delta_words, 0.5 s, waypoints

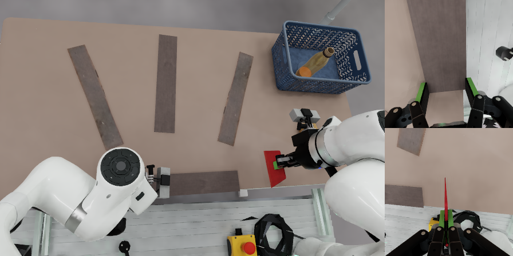R 409 744 163, -15 99 -1, 98 15 13, 4. L -25 849 100, 0 100 0, 8 0 -100, 64. Camera 857, 19 93 32, 98 -20 0

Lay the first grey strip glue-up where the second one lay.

R right 154 up 17 away 79 tipaway 1 ccw 6 tipright 7 close 4 L left 21 up 70 away 10 ccw 13 close 40
